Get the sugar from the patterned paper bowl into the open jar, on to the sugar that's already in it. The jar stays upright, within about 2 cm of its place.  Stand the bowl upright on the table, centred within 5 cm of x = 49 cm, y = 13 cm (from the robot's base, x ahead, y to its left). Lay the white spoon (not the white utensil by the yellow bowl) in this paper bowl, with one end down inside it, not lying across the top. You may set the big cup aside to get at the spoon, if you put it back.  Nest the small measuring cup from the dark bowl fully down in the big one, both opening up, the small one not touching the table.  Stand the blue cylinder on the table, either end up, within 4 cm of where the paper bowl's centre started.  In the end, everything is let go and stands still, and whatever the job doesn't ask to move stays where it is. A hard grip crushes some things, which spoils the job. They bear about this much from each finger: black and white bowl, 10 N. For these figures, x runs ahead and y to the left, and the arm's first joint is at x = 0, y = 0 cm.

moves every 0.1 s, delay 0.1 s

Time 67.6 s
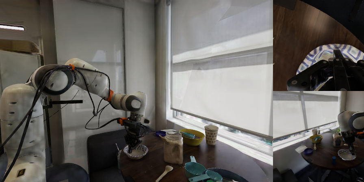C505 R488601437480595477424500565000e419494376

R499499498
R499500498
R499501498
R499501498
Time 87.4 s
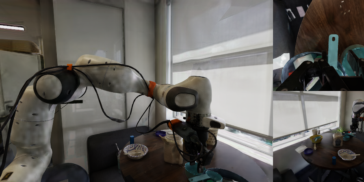C505 R557583376500600500477500597042e438500367

R497499499
R497499500
R497499500
R497499500
R496512500500502500500
R495524501
R496532501
R497535501
R498531501
R500526501
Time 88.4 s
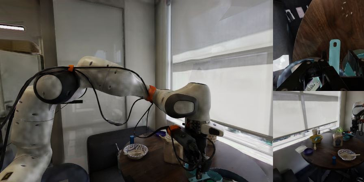C505 R555590376499600500477500597042e439500367

R501519501
R502514501
R502510501
R502507501
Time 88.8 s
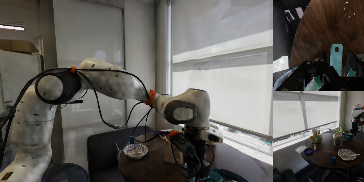C505 R555594376499600500477500597042e439500367

R502506501
R502506501
R502506501500503499460
R501505501500502499460
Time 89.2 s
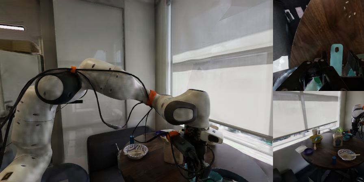C505 R555595376499600500477500597040e439500367

R501504501500502500461
R500502500500501500472
R500501500500501500479
R500501500500501500479
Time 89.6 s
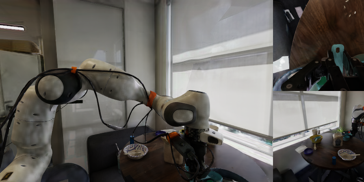C505 R555596376500600500479500598021e439500367

R500501500500500500479
hold
R500486500
R501471500
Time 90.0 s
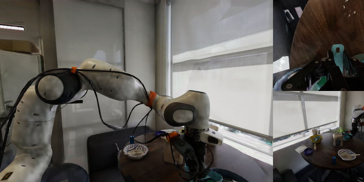C505 R555596376500600500479500598021e439500367

R500454500499498504490
R498439500497495509490
R493438506495491514490
R491444512493487518490
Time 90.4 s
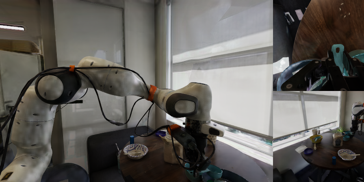C505 R555586377496600500478499598021e440501368

R490462518492486519490
R492478520491486517490
R494489518492487515490
R497493511493490512490
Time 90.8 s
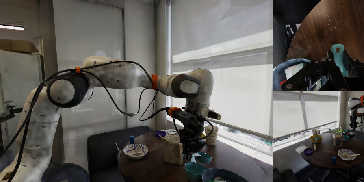C505 R549575383480598494468499595021e445504371

R499496505494491510490
R500498500494492509490
R499499498495493508490
R499499498495493508490
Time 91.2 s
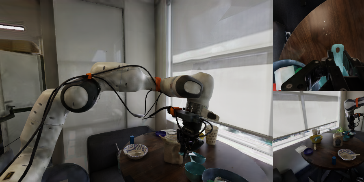C505 R548577387471595489462499593021e451509374

R499499498495493507490
R499498498495493507490
R499498499496493506490
R499495498496494505490
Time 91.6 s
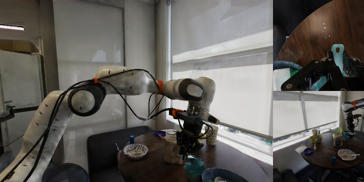C505 R547580388465593486459499591021e455512376

R500493496497495503490
R500490495497496502490
R500489495497497502490
R499489495497497502490
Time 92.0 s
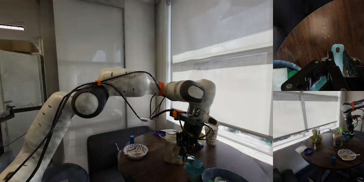C505 R547581389464592484457498590021e457514377

R499489495497497502490
R500492496498497501490
R501495498
R501498499
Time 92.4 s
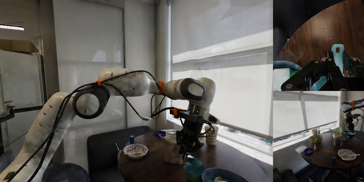C505 R547578388463591482455500589021e457515377

hold
hold
hold
hold
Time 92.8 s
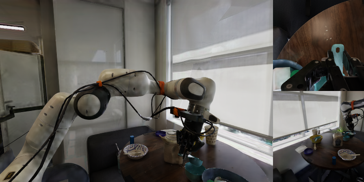C505 R547578388463591481454500589021e458515377

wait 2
R499503499
R499506499
R498518499
R498531498
R498537498
R498538499
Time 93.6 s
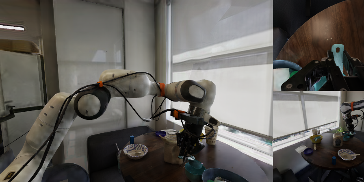C505 R547582387462591481454500589021e458515377

R497532499
R497525500
R497518501
R497513501
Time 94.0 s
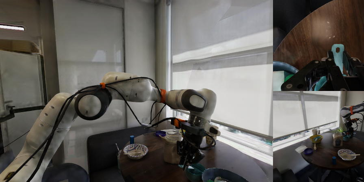C505 R547591387462590480454500589021e459516377

R498509501
R498506501
R498505501
R498504501
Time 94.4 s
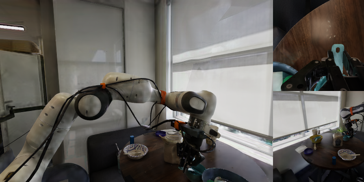C505 R547592387462590480454500589021e459516377

R498504501
R497503501
R495501501500501499521
R495499501500501499521
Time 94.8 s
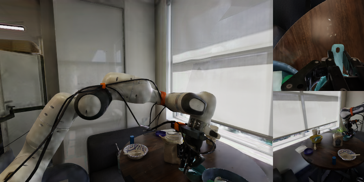C505 R547594387463591481453500589021e458515377

R496498501500501500521
R498499501500501500512
R502488502
R505478503
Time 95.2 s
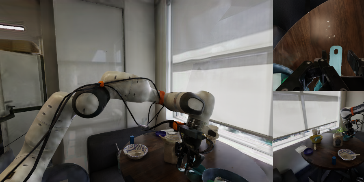C505 R546593387463591481454500589042e457514377

R500463502500501500540
R493451501500501501540
R481447498500500501540
R472447496500500501532
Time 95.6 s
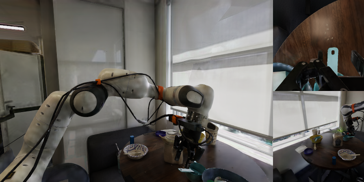C505 R545584387464591481455500589060e455512377

R477463496500500502523
R484480496499500502513
R491495497
R495503498498500503500
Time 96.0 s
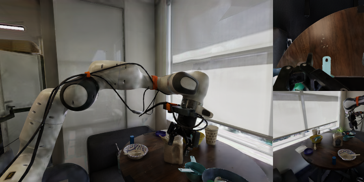C505 R540572386465592483455500589088e449507375

R498504498498500503500
R499502499
hold
hold
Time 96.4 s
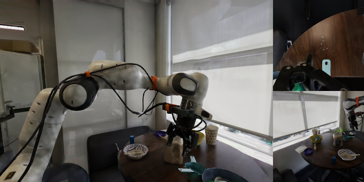C505 R538573386463591482455500589088e449507375

R503499500
R504499500
R504498500
R503498500
